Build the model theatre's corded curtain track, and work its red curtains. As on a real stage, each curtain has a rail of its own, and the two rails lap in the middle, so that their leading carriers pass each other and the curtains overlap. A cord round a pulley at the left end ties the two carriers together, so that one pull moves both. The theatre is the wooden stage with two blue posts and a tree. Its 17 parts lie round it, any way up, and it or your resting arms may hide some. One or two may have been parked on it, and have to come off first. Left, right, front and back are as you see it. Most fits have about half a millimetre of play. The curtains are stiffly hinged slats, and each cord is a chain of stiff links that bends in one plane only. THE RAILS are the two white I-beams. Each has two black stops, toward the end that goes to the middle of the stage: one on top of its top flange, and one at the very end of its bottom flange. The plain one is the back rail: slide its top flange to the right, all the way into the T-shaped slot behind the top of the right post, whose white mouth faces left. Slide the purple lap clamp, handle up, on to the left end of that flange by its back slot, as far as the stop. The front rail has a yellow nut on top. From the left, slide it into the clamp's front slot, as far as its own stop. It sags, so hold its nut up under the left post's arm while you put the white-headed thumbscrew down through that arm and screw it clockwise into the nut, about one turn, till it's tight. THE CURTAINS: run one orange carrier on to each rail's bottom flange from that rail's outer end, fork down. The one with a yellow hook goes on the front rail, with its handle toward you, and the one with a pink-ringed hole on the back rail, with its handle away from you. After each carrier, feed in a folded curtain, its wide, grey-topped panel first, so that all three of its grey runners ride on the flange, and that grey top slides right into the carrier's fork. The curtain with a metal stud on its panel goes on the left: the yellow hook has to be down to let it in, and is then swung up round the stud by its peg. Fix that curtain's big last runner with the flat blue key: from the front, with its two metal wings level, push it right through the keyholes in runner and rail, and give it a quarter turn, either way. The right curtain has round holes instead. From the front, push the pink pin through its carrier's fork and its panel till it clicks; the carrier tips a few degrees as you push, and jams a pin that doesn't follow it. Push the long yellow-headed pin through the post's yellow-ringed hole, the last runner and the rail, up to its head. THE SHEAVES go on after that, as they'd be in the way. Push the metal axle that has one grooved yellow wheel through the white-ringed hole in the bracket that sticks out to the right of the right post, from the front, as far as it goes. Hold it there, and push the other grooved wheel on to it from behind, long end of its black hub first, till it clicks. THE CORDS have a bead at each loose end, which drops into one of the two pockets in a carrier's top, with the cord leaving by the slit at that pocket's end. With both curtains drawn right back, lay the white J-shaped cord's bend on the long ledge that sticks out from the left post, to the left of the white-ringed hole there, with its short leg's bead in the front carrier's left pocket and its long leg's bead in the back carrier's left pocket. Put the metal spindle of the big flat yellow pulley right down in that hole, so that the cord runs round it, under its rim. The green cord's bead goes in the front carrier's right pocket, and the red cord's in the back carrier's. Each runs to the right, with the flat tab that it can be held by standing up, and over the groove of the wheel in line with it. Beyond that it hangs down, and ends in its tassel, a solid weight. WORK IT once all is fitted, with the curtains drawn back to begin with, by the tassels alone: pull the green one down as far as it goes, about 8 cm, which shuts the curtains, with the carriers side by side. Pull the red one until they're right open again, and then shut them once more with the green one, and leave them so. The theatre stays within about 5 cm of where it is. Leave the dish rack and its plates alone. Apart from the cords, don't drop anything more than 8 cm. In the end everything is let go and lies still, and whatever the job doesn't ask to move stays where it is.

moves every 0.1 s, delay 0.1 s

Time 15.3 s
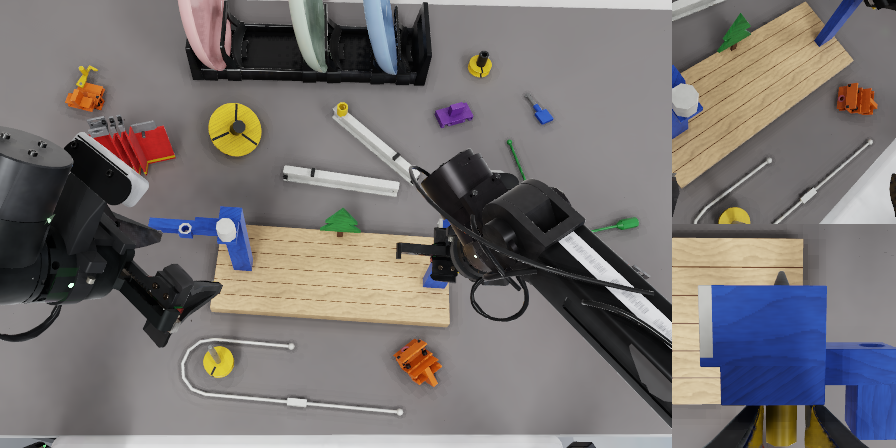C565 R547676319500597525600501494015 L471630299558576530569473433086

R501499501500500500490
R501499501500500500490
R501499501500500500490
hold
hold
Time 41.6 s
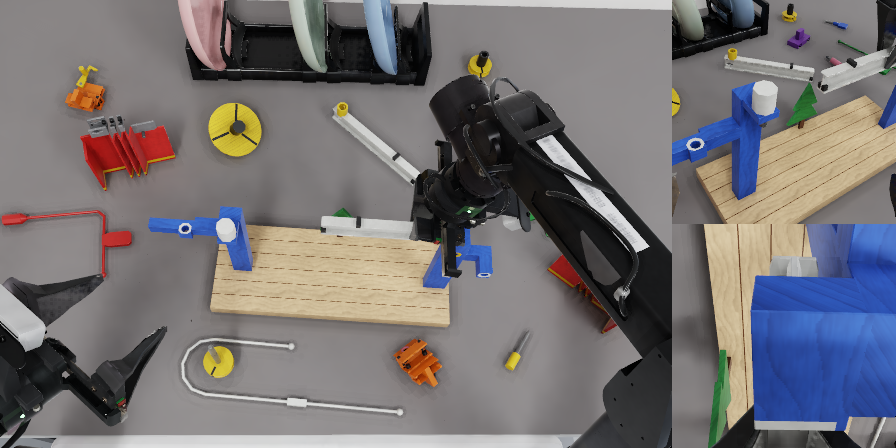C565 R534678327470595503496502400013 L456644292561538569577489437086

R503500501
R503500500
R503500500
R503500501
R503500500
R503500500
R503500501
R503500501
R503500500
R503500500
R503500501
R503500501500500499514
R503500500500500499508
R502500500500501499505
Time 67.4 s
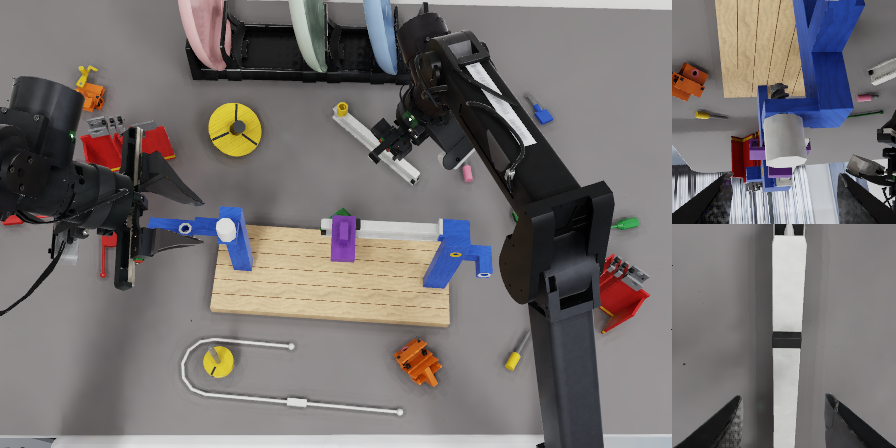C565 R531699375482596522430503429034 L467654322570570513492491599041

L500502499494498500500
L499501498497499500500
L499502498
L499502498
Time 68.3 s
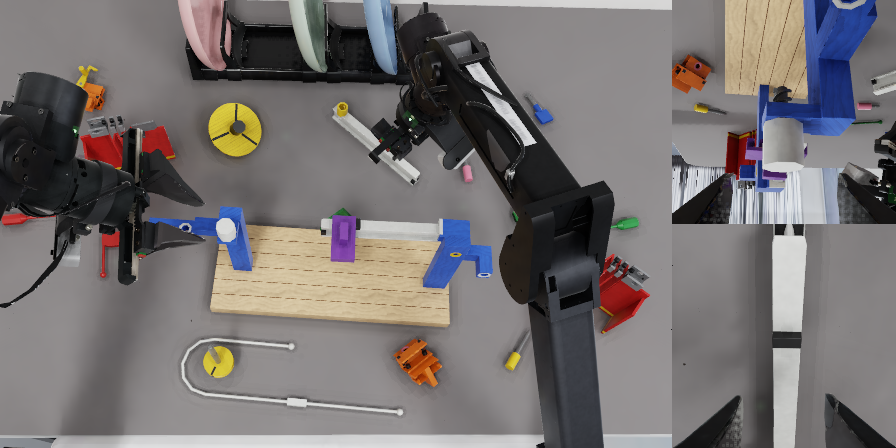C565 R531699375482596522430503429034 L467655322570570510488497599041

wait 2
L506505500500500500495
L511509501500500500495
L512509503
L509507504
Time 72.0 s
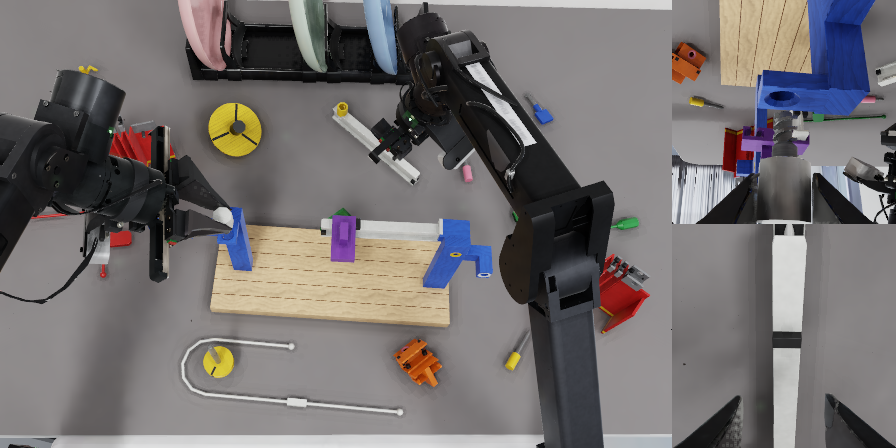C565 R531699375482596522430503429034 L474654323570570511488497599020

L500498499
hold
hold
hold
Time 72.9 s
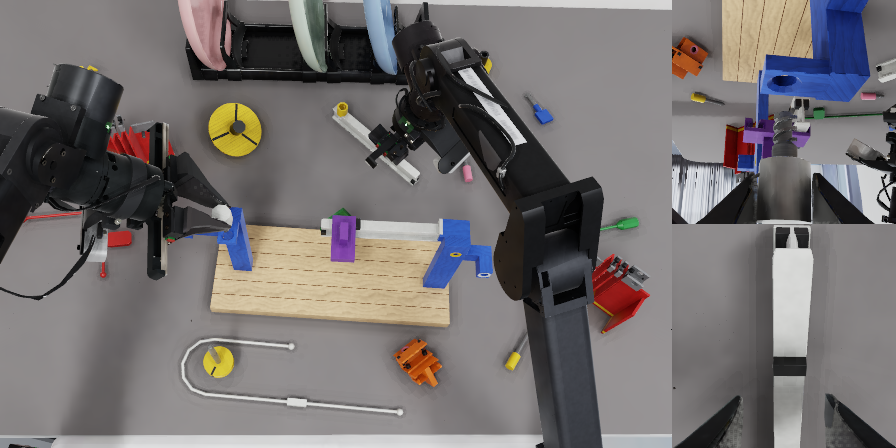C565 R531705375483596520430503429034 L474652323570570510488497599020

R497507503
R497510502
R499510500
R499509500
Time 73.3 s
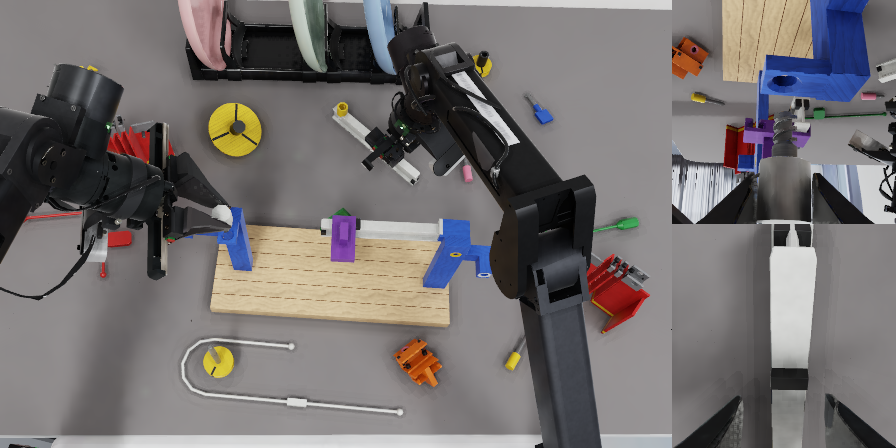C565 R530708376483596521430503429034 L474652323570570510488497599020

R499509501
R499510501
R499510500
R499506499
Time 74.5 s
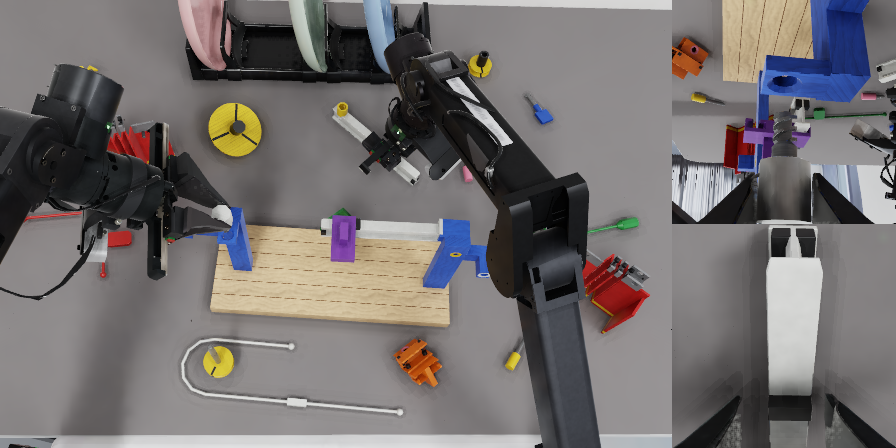C565 R530711377483596521430503429033 L474653323570571510488497599020

hold
hold
R500500500499500500467
R500500500499500500467
R500499500500500500482
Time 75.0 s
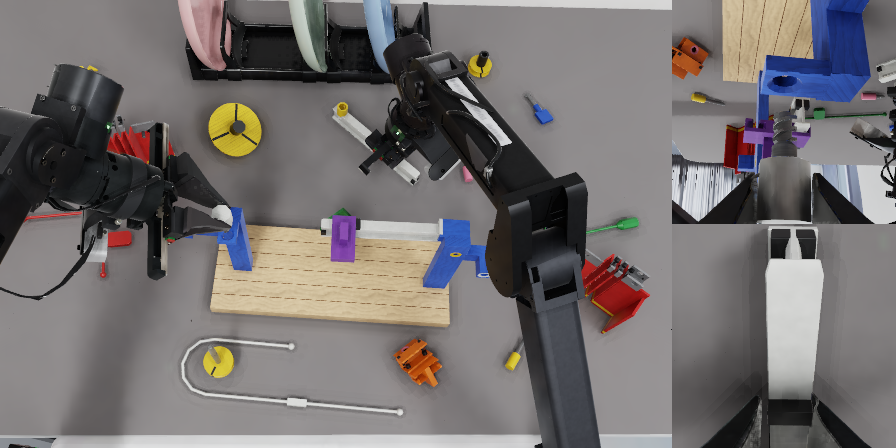C565 R529712377483596520429503429016 L474653323570571510488497599020

R500499500500500500489
R500499500500500500490
R500499500500500500490
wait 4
R500488500
R500477500
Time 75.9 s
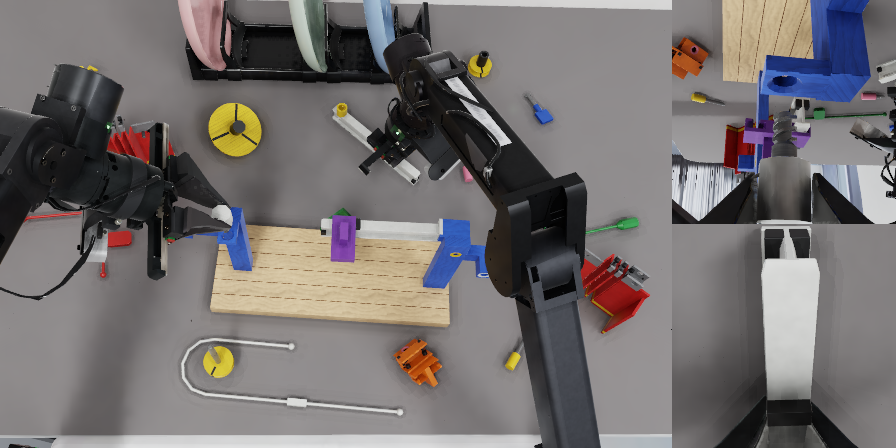C565 R529711377483597520429502429012 L474653323570571510488497599020

R500471500
R501470498
R501482498
R500496498
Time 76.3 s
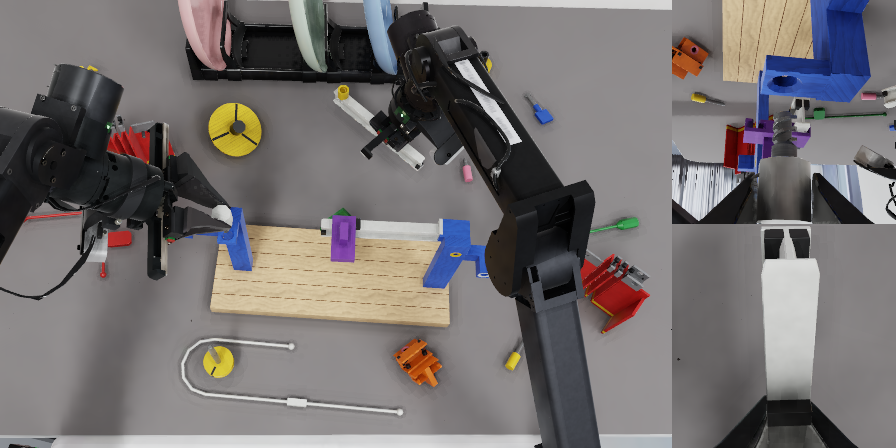C565 R529700377483596521429503429012 L474653323570571510488497599020

R500503498
R500502500
hold
hold
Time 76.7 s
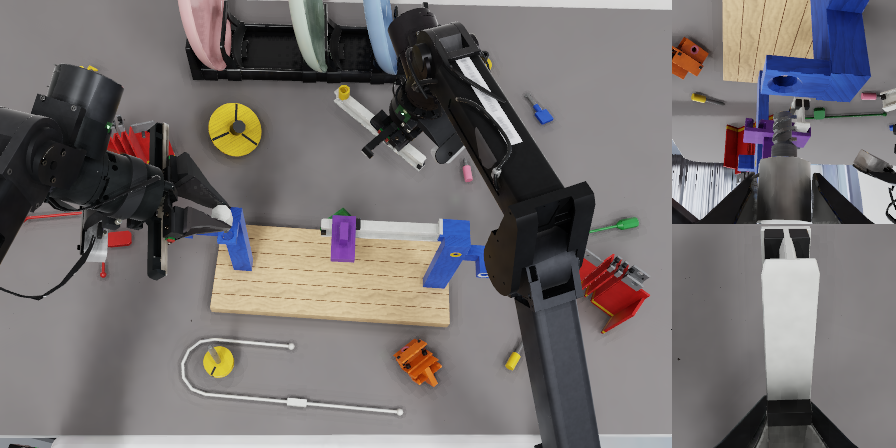C565 R530700377483597520429502429012 L474652323570570510488497599020

hold
R489490497502496502490 L496499506498496498490
R479479493504492504490 L492498512497492495490
R472471490505489505490 L490498517497490493490
R478476493504492505490 L493498513498493495490
R481478492504492504490 L493497512498493495490
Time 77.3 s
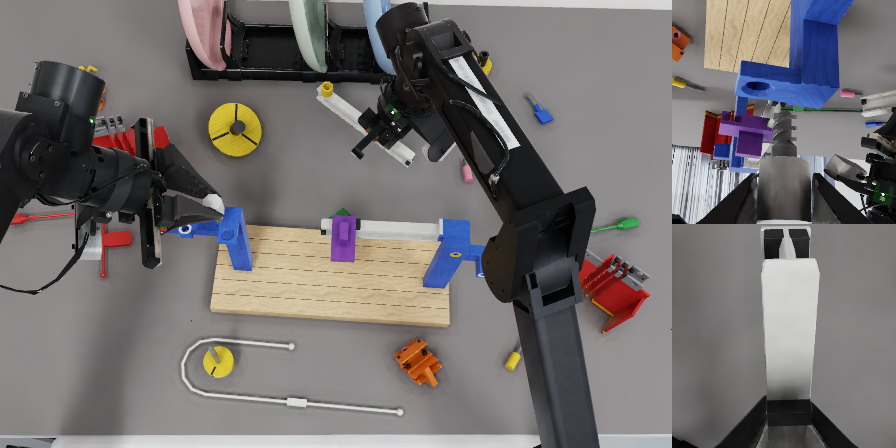C565 R523694374478595522435503424012 L471653326573567514479502598020

R478474490505491505490 L490496514498492494490
R476469488506489506490 L488496517497490493490
R481476491504492505490 L491497513498493495490
R481478489504491504490 L491497511498493494490
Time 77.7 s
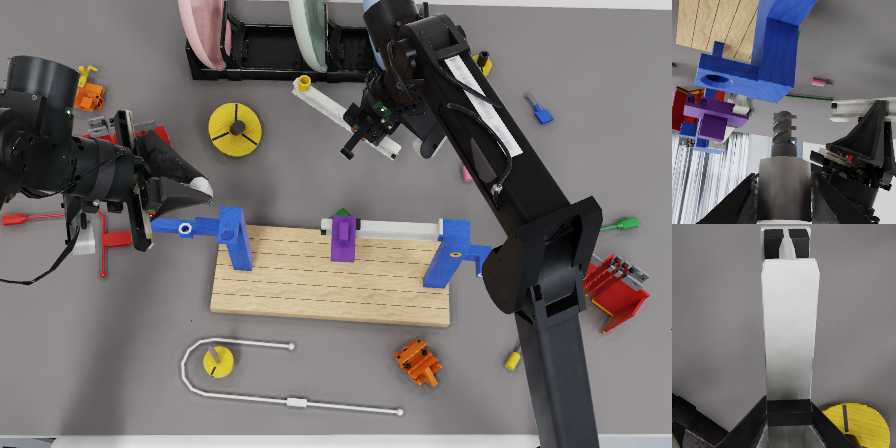C565 R515685371471592525444504418012 L467652331575563520469507595020

R480475487504491504490 L488497513498492493490
R478469485506489506490 L485496515497490493490
R482475488504491505490 L489496512498493495490
R482476487504492505490 L496498506499497497490
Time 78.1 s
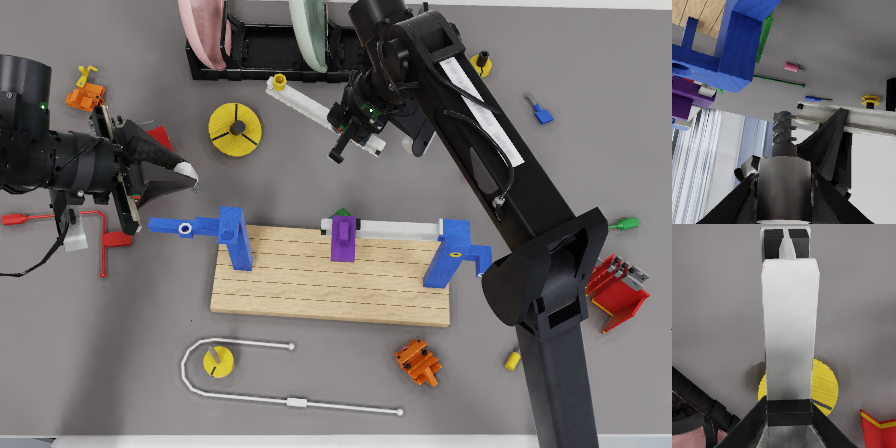C565 R508677366463589526453506412012 L462651335577558526460513591020

R482475484505491505490 L500498502
R480470482506489506490
R482475487505491505490
R484477486505492505490
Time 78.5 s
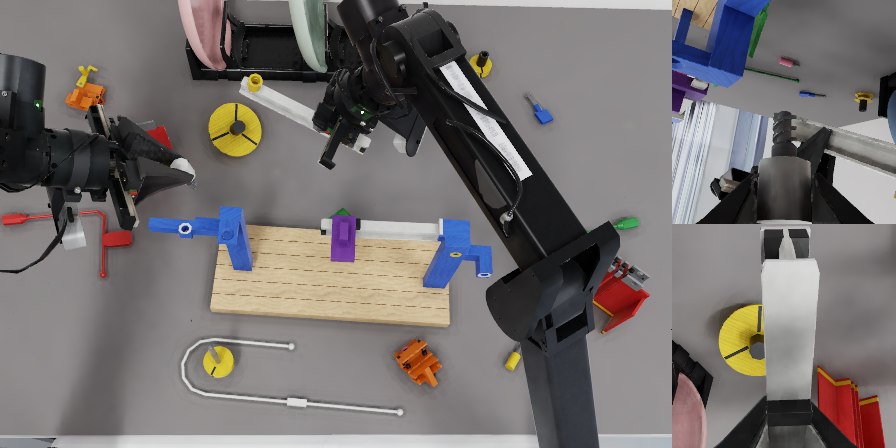C565 R502668361456586526463509408012 L462651336578557527459514590020

R484474483505491505490
R482467481506489506490
R484475485505491505490
R487476482505491505490
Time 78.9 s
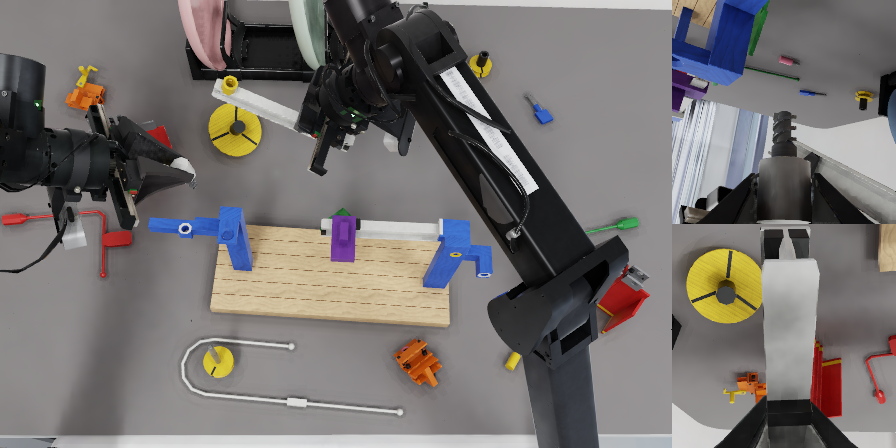C565 R496660355448582525472512405012 L462651336578556527459514590020

R486473480506490505490
R484468478507489507490
R486475483505491506490
R489475483505492505490
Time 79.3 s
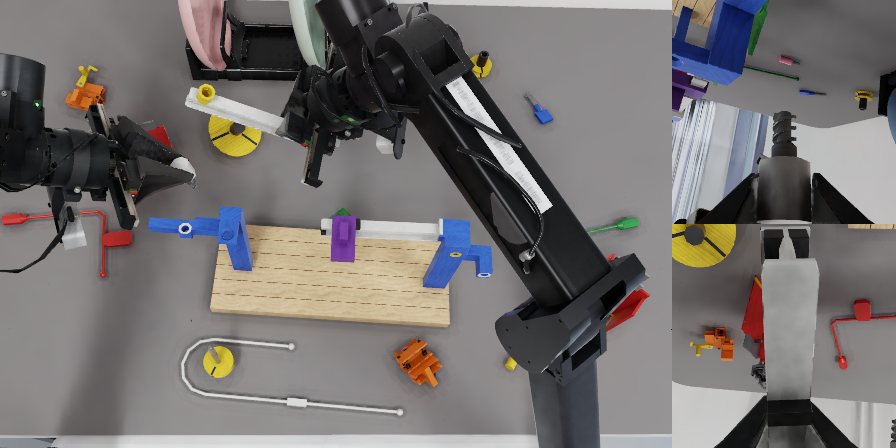C565 R491651348441577523483516403012 L462651336578556527459514590020

R488473479506491505490
R488468474507489507490
R489473480505491506490
R491476481505491506490
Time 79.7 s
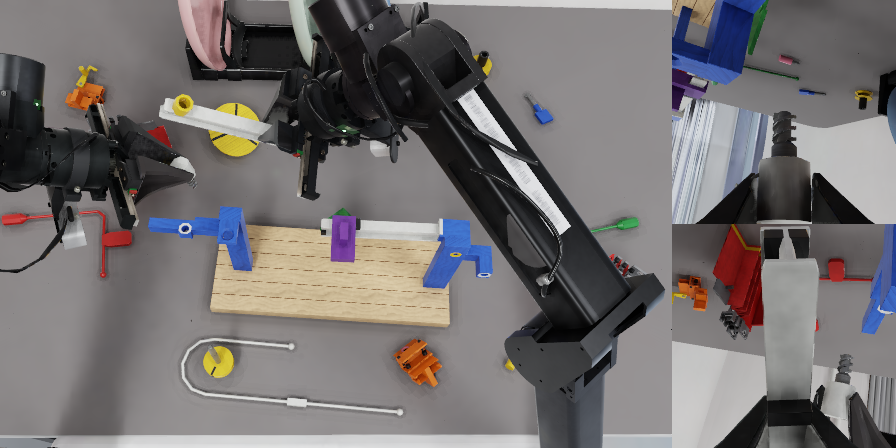C565 R487643340434572521492522403012 L462651336578556527459514590020

R491476477506490505490
R490469472507489507490
R492474479506491506490
R494476480505492506490
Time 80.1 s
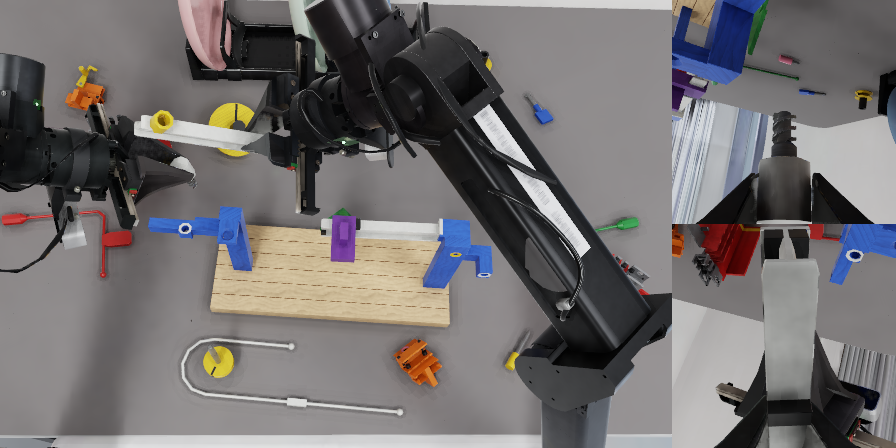C565 R484635332428568518502527404012 L462651336578556527459514590020

R494475476506490506490
R494469470507489507490
R495475476506491506490
R496477478506491506490
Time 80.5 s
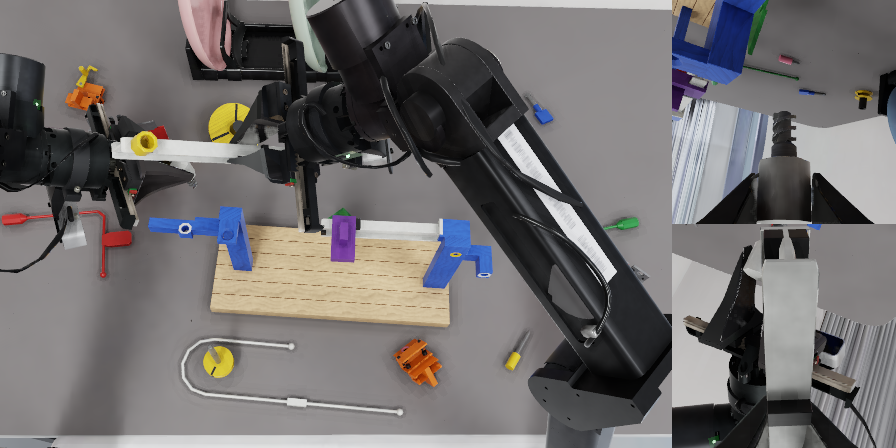C565 R482626323423562514510533406012 L462651336578556527459514590020

R497475474506490507490
R497470469507489508490
R497475477506491507490
R499476478506491507490
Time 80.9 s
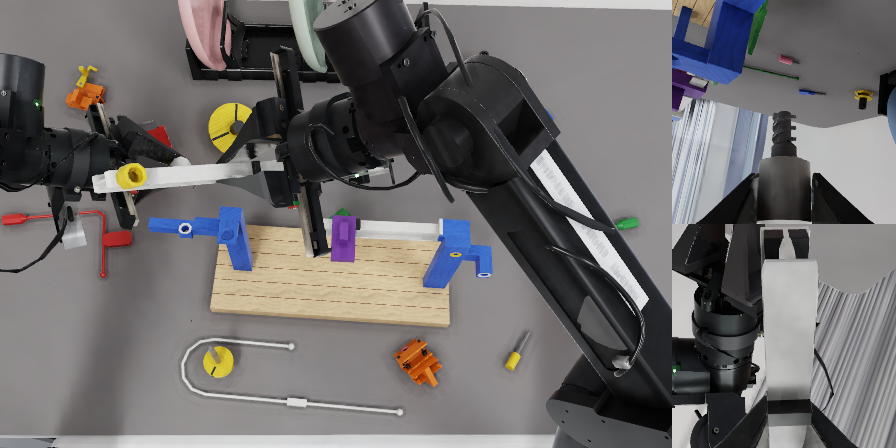C565 R481619314418557508518539410012 L462651336578556527459514590020

R500474474507490507490
R502469468508489508490
R501475475506491507490
R503477476506492507490
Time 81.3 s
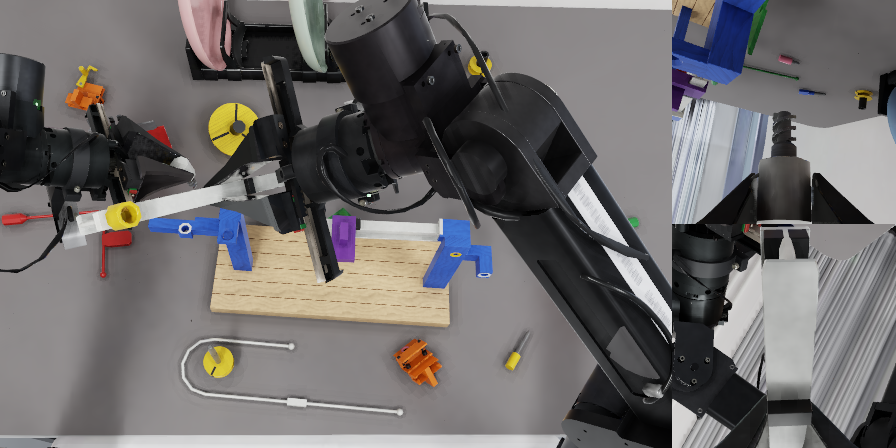C565 R481611305414551502525547415012 L462651336578556527459514590020

R505475472507491508490
R506470467508489509490
R504476476507491508490
R505479477506491507490
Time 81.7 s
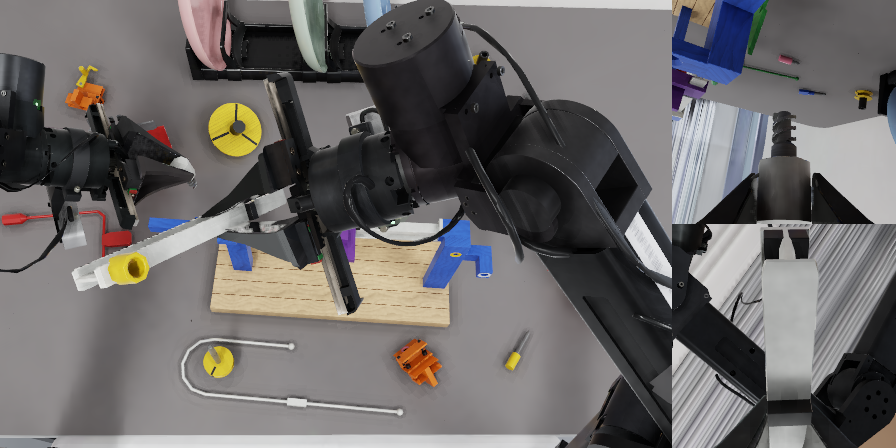C565 R482604295411545496530554421012 L462651336578556527459514590020

R507476473507490508490
R510472466508489509490
R509476474506492508490
R510478476506492508490
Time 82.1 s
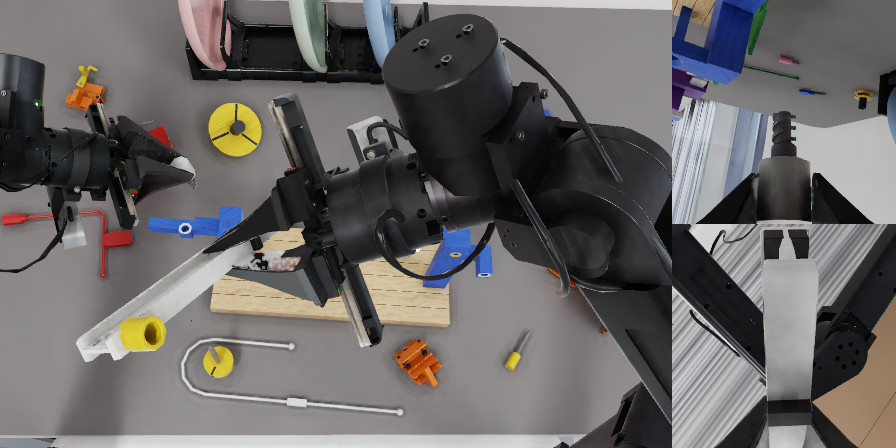C565 R485597286408539489534561429012 L462651336578556527459514590020

R511478473507490509490
R514474467508488510490
R510478476507491508490
R511480477506492508490
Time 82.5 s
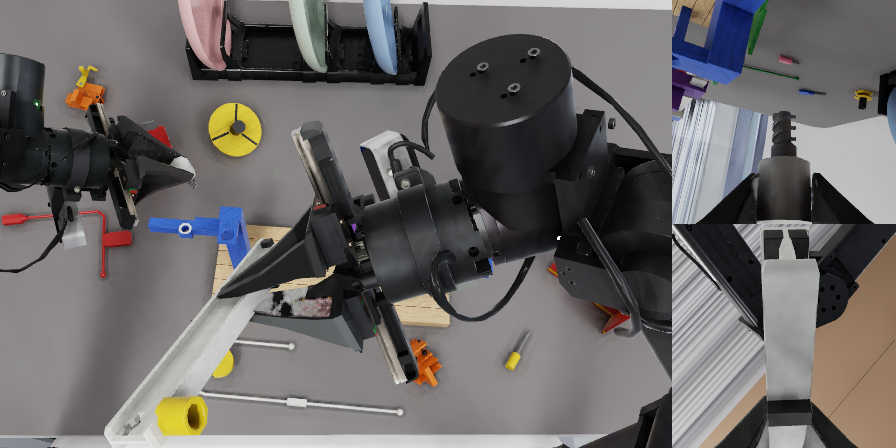C565 R488591277407532481537568436012 L462651336578556527459514590020

R515480473507491509490
R519475467508489511490
R514479477506492509490
R514482479506492509490
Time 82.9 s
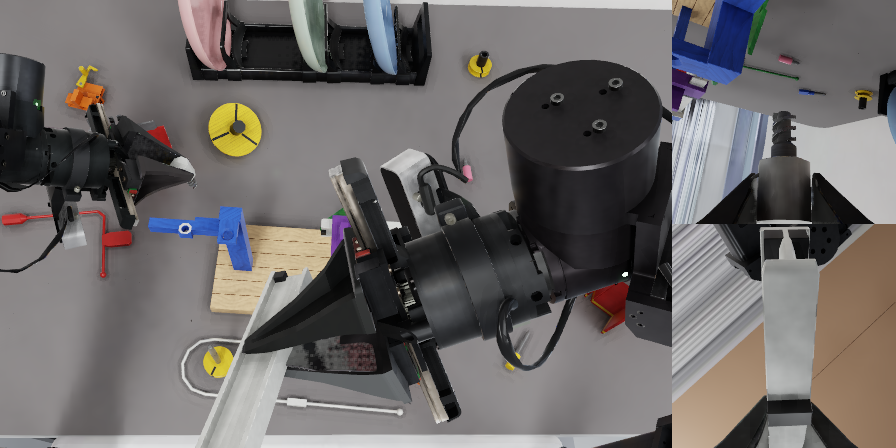C565 R493585267407527474537575445012 L462651336578556527459514590020

R518481475507491509490
R523476468508489512490
R518481477506492509490
R518483479506492509490
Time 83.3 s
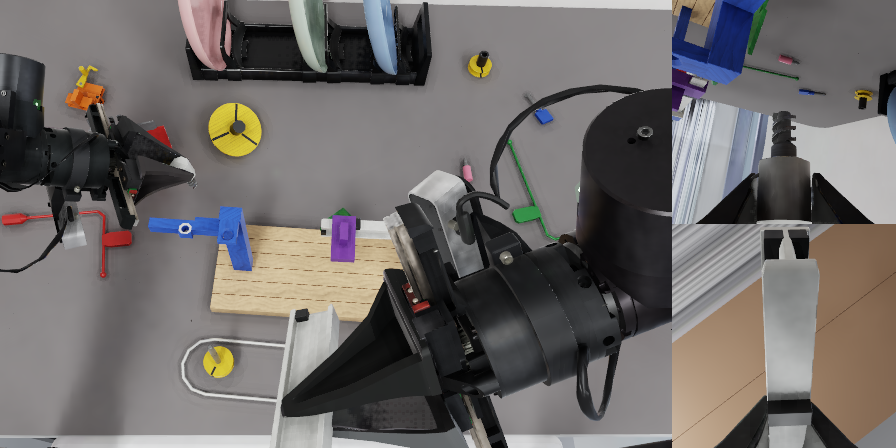C565 R499579259408521466536581453012 L462651336578556527459514590020

R521483476507491510490
R526481471508489511490
R521482479506492510490
R521486479506492509490
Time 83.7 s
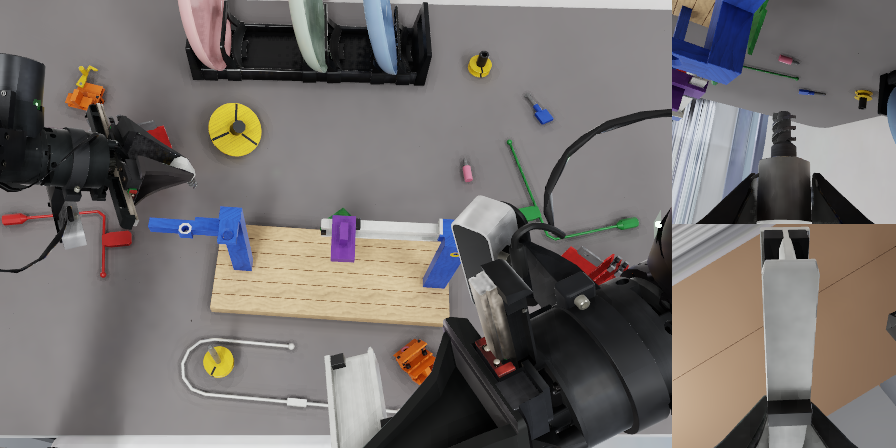C565 R506575251410515458532586462012 L462651336578556527459514590020

R524488475506491509490
R521489478505492508490
R502499496501498502490
R483509512497504495490
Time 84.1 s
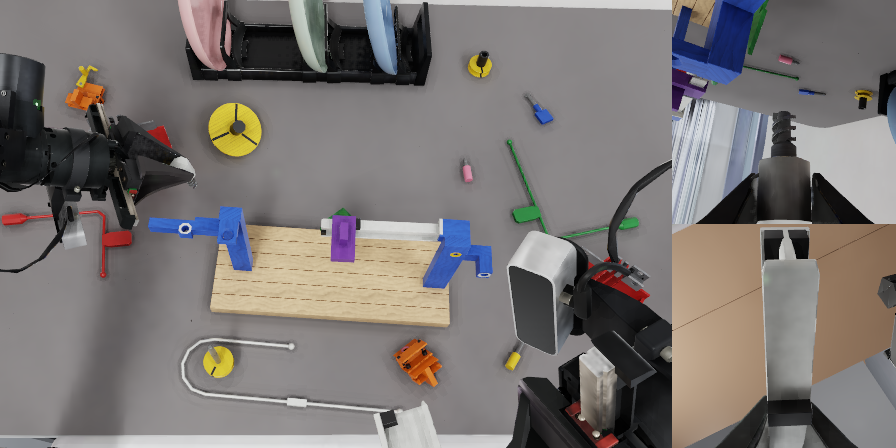C565 R513572244414512451530590468012 L462651336578556527459514590020

R478512515496505493490
R479514517495507493490
R481514518495508493490
R481512519496508494490
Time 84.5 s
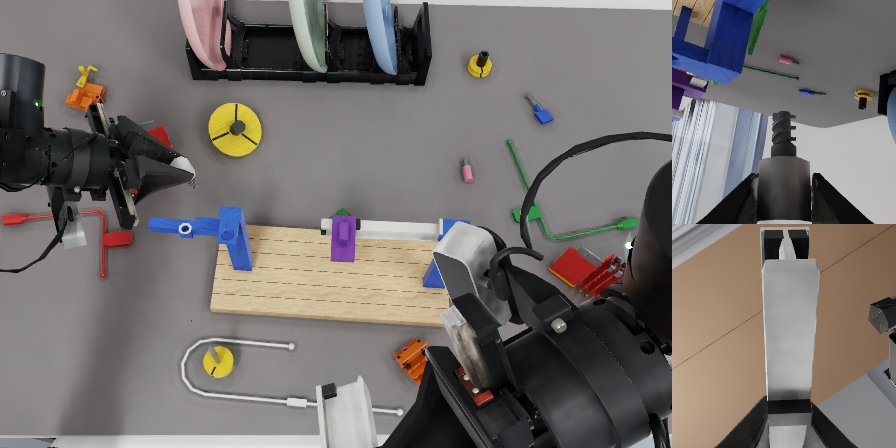C565 R504579249412520456539583460012 L462651336578556527459514590020

R480514519495508493490
R480518520495508492490
R482518520495508492490
R483518520495509493490
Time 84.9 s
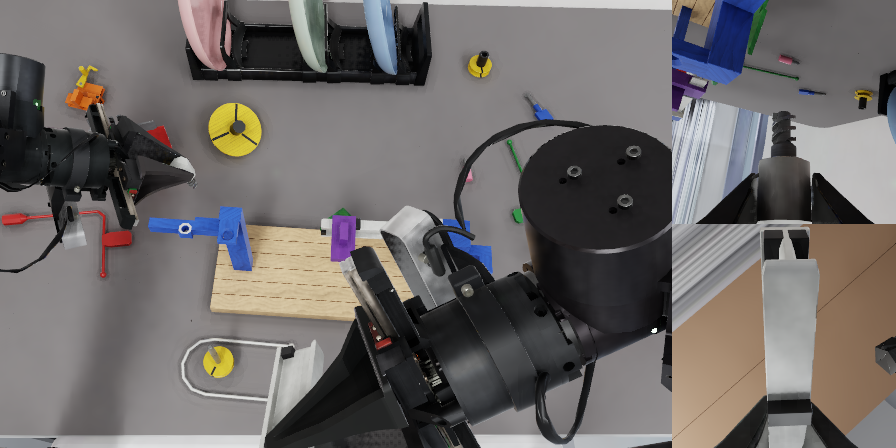C565 R495587257411529464545574450012 L462651336578556527459514590020

R483519521495509492490
R483518521495509493490
R484520521495509493490
R486520521495509493490
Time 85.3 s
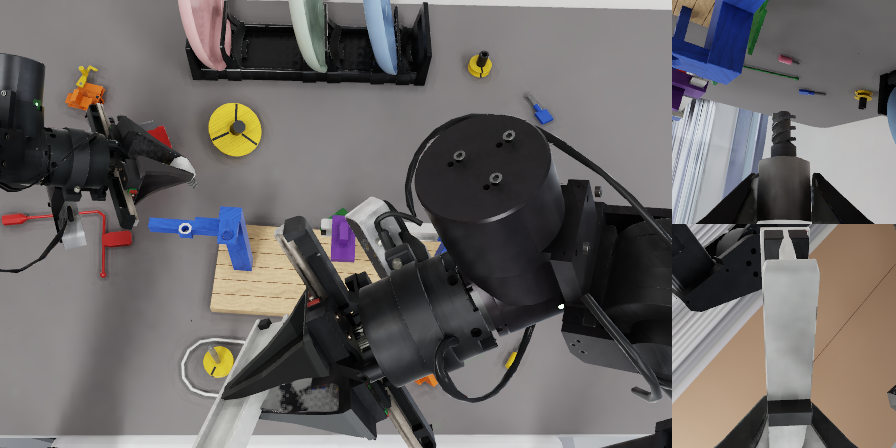C565 R489597264412539472548564440012 L462651336578556527459514590020

R485519521495509493490
R486521521495509492490
R488523522495510492490
R490523521496509492490
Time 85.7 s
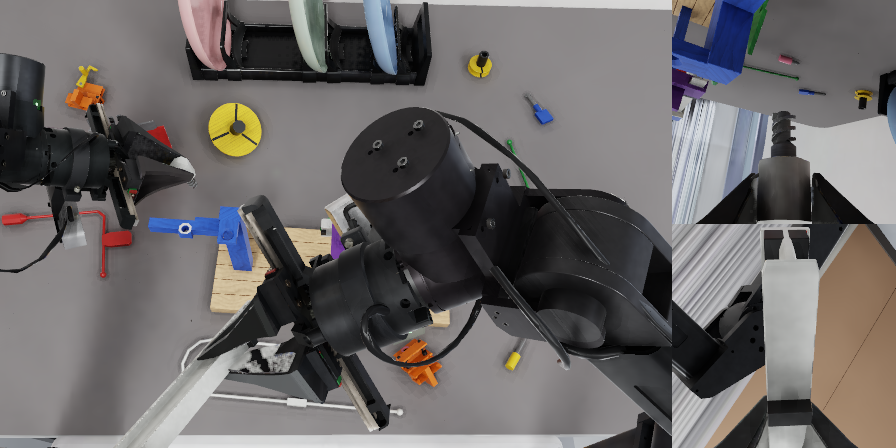C565 R484607272415548479548554430012 L462651336578556527459514590020

R490523521496509492490
R490525522495510492490
R492524521495510492490
R493525521496510492490
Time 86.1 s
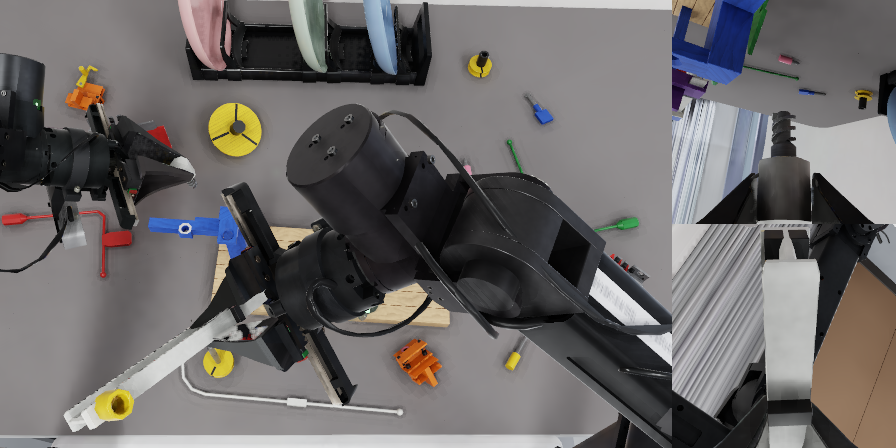C565 R480617280420558486545543422012 L462651336578556527459514590020

R494527521496510492490
R494526520496510492490
R495526521496510492490
R496527522496511492490
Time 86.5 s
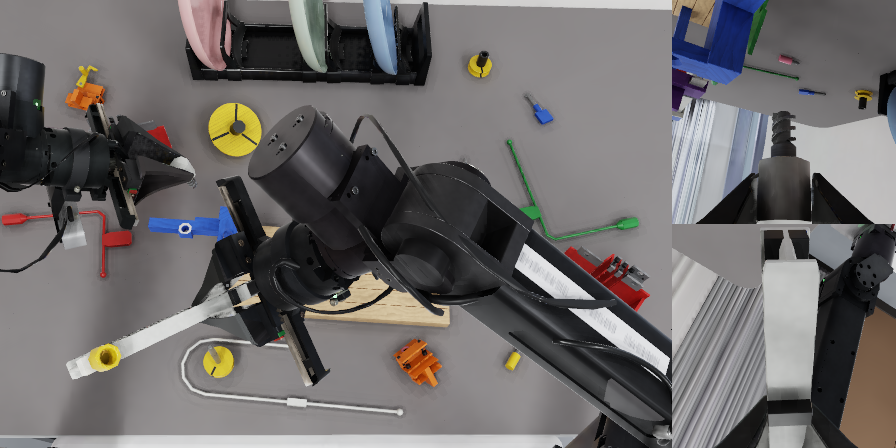C565 R478628287427568491540532414012 L462651336578556527459514590020

R498527521496510492490
R499527520496510492490
R500529520496511491490
R501528519497511491490
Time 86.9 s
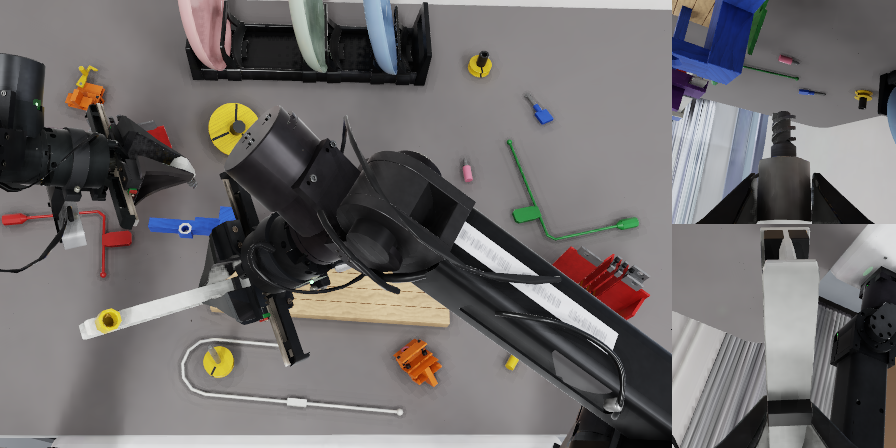C565 R477639294435576496532523408012 L462651336578556527459514590020

R503529519497511491490
R504530519497511491490
R504529518497510491490
R505529518497511491490
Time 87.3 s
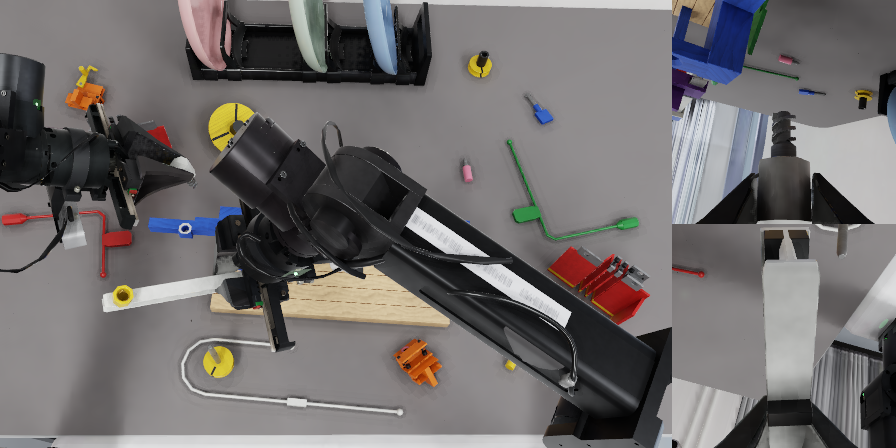C565 R478651301446584501523516404012 L462651336578556527459514590020

R507531518497511491490
R508529517497511491490
R509529517497511491490
R511530517498511490490
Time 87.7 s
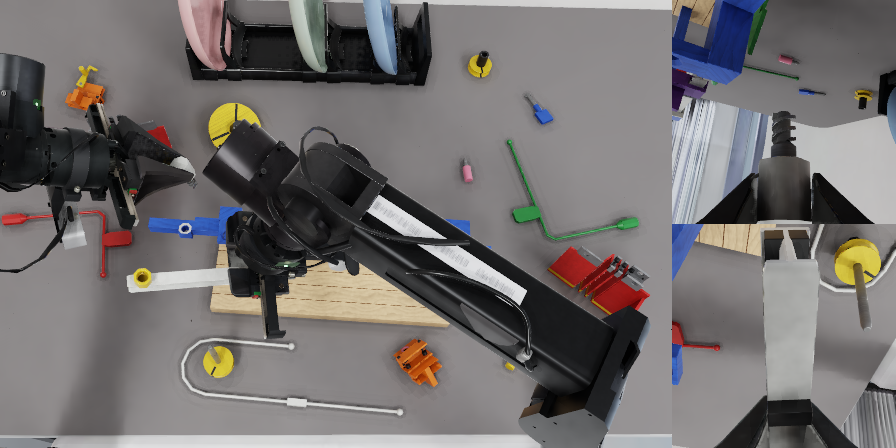C565 R481663307457590504511510401012 L462651336578556527459514590020

R510526513498509491490
R510522513498508492490
R510519512499508494490
R509516511499507495490
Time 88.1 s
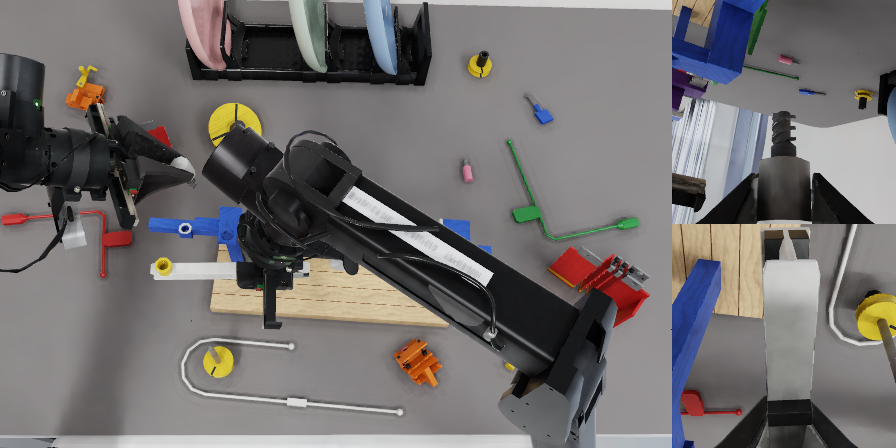C565 R484672311469595505502506400012 L462651336578556527459514590020

R507512511499505496490
R506510509499504496490
R506507508500504497490
R504503505500503498490
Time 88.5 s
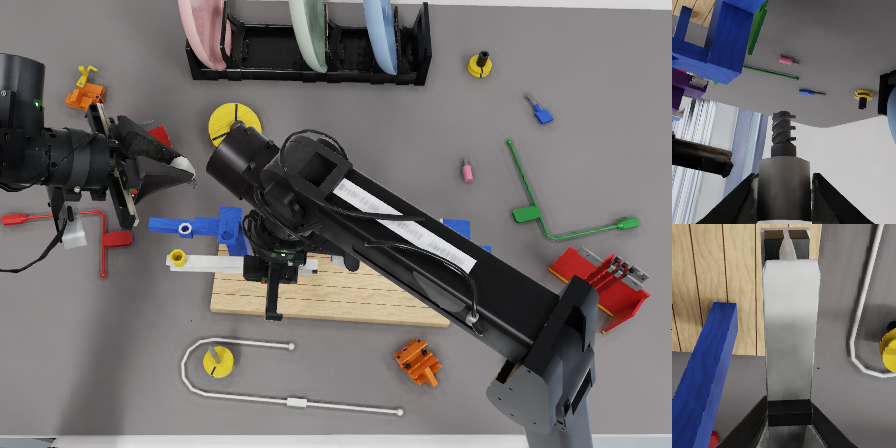C565 R487677315474596506496505400012 L462651336578556527459514590020

R503500506
R503500507
R504499508
R504499508
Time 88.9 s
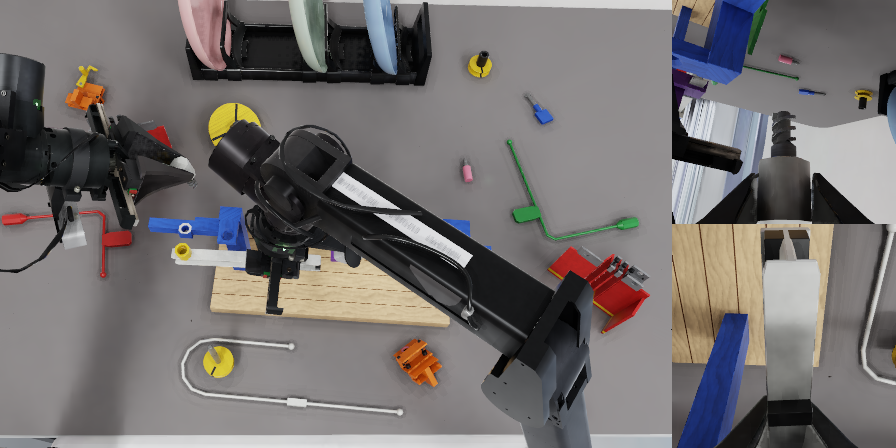C565 R488678317476597507494505400012 L462651336578556527459514590020

R503499507
R502498504
R501498501
hold
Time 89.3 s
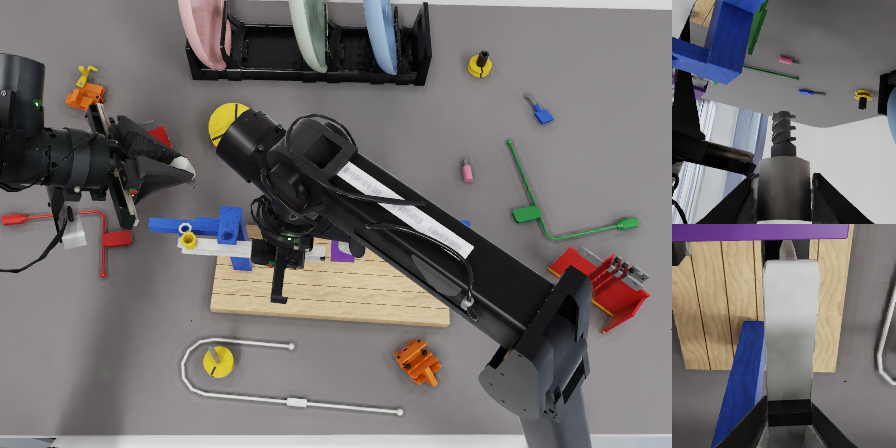C565 R489678320476597507493506400012 L462651336578556527459514590020

hold
hold
hold
hold
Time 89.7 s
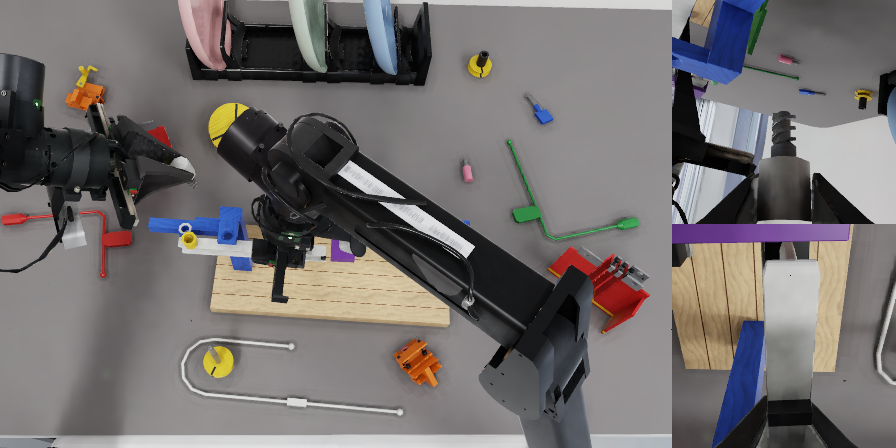C565 R489678320476597507493505400012 L462651336578556527459514590020

hold
R501500499
R503501498498500500490
R504501498
R506501498498499499490
R506501498
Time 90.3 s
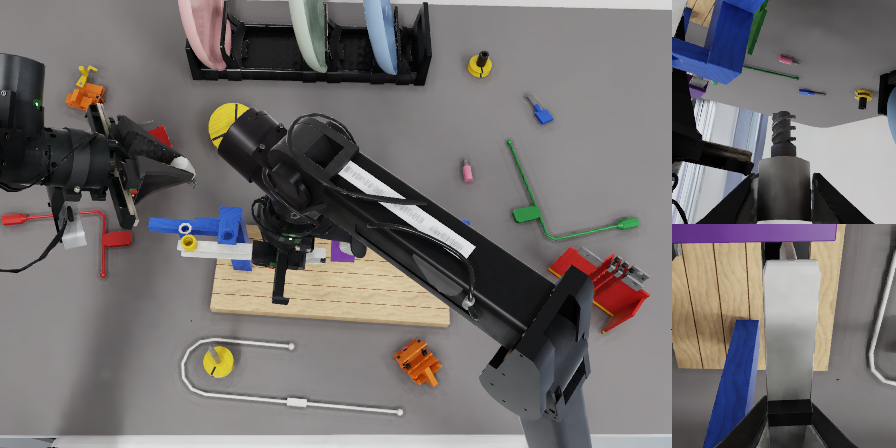C565 R489678319476597505494504400012 L462651336578556527459514590020

R507501499
R507500499
R508500499
R511500499
